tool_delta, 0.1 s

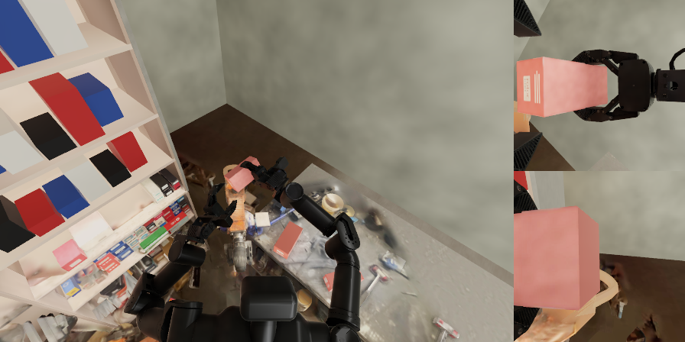R -49 876 747, -56 55 62, 47 83 -31, 81. L -114 865 626, 44 7 90, 46 84 -29, 103. Camera 1206, 1 76 65, 100 -1 0

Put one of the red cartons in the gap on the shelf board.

R500496499501500500462 L500500500500500500500
